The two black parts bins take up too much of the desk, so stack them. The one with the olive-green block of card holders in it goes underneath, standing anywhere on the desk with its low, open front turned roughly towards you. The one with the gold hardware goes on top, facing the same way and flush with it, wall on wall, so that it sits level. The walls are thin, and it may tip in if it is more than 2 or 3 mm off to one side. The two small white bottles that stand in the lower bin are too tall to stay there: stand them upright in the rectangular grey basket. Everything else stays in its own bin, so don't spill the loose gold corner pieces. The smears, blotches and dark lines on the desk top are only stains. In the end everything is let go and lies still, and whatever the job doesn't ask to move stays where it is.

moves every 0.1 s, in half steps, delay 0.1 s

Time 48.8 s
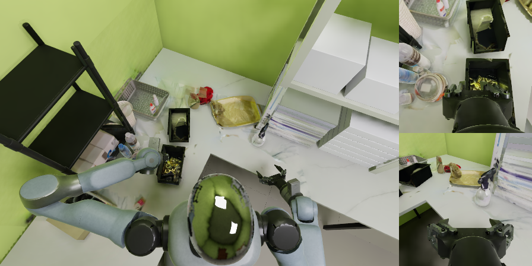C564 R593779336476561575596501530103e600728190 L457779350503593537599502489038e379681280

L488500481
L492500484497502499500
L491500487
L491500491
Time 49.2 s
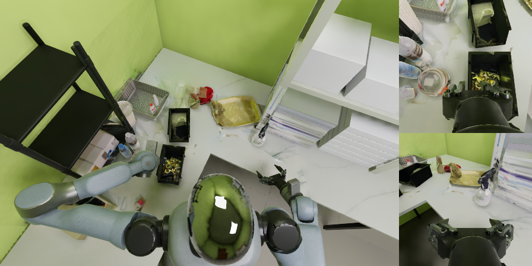C564 R593779336476561575596501530103e600728190 L454779346504593535599501487038e378682274

L493500490e499492489
L494500492e499492489
L493498495
L495500494
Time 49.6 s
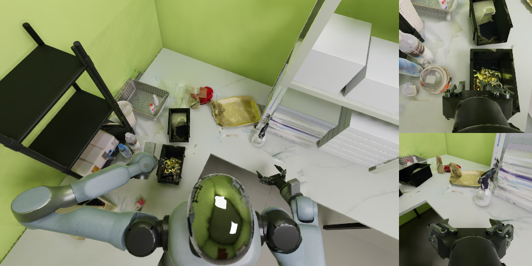C564 R593779336476561575596501530103e600728190 L452779343504593535599501487038e377682271

L496500497
hold
hold
hold
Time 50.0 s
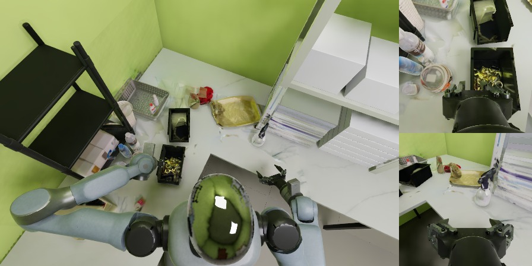C564 R593779336476561575596501530103e600728190 L452779343504593535599501487038e377682271

L500518509
L502534513
L496540511
L496524506
L496518506
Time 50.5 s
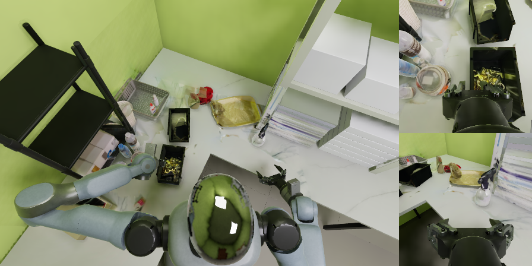C564 R593779336476561575596501530103e600728190 L453785345504593536599501487038e378682275

L497520508
L496522506e507492523
L496518506e507490523
L496512511
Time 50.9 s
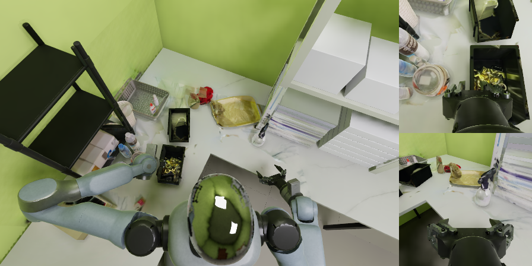C564 R593779336476561575596501530103e600728190 L453789346504594535599501487038e379681278

L495512509
L496514506
L497514504498500501500
L497510504
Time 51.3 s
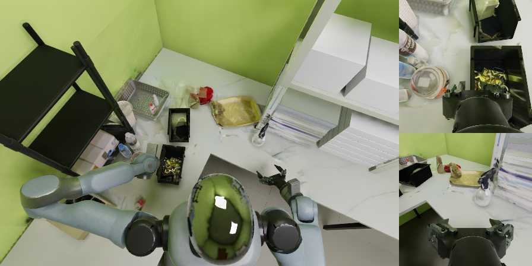C564 R593779336476561575596501530103e600728190 L453790347504593535599501487038e379680280

L496506502498500501461
L498504501500500500461
L498502501500500500474
L498502501500498500491
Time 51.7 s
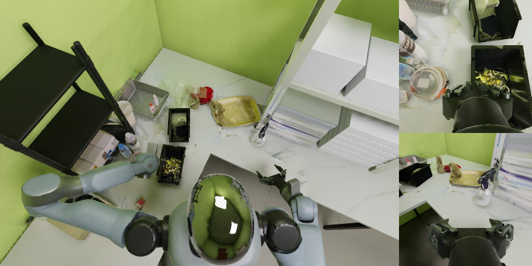C564 R593779336476561575596501530103e600728190 L453791347504594535599501486010e380680281

L497502499500498500490
L497502499500500500490
hold
hold
hold
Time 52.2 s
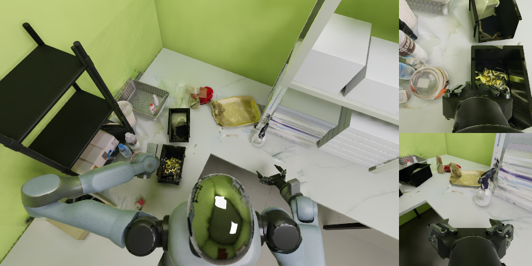C564 R593779336476561575596501530103e600728190 L453791347504593535599501486010e379680279

hold
L498482501
L498464501
L504444507
L507436510
L508430516
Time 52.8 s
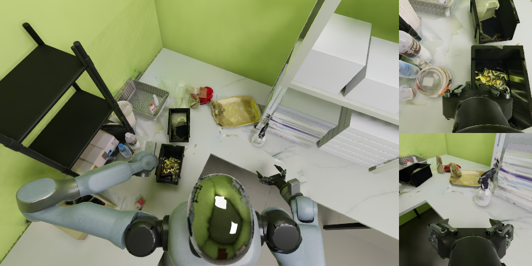C564 R593779336476561575596501530103e600728190 L452784347503594534599501487010e379679277

L509428522503500501490e504474498
L509426540e510464515
L508428552503498501490
L504442567504494500490
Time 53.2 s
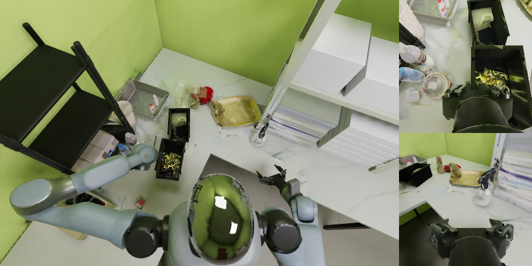C564 R593779336476561575596501530103e600728190 L454771350503594533599501487010e380674277

L505454578504494500490
L505470560
L505478564504496500490
L509488572502494499490e533460553
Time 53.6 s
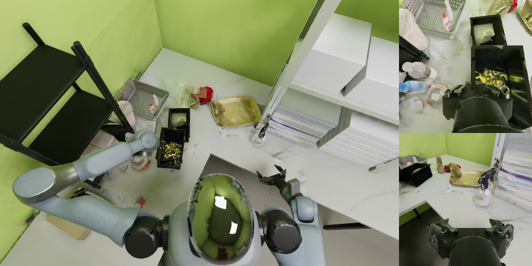C564 R593779336476561575596501530103e600728190 L455764363502594534599502490010e384667287

L508490565e532462547
L502488568503494501490
L508492574502494499490
L509492567
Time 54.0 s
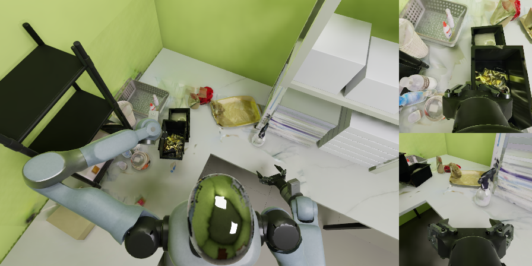C564 R593779336476561575596501530103e600728190 L457764376501594534600502493010e391662296

L506492566504494498490
L511494573502494499490
L510492566e536484542
L509490567502494499490e536486538
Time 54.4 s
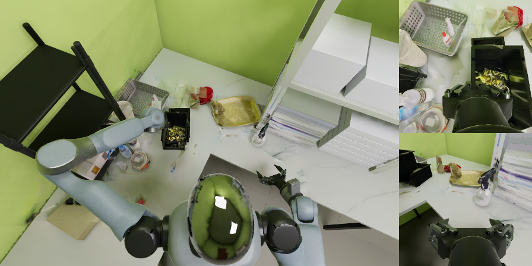C564 R593779336476561575596501530103e600728190 L458764387500594534600502495010e396661304

L505492564502494499490
L507492564
L505492542
L507498532502496499490
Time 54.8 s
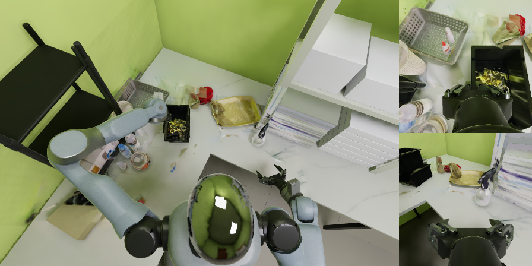C564 R593779336476561575596501530103e600728190 L459764398499594534600502497010e402660311

L508504530
L508506530
L504502527
L506498521
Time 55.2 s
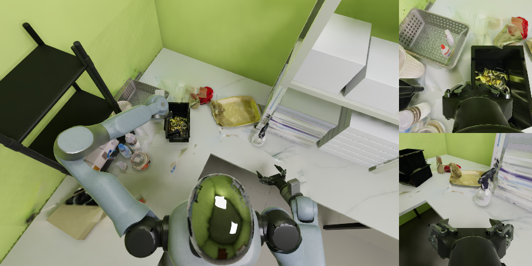C564 R593779336476561575596501530103e600728190 L460766403498594534600502499010e405661315

L507498519504498498490
L507498519
L507498519
L507496519
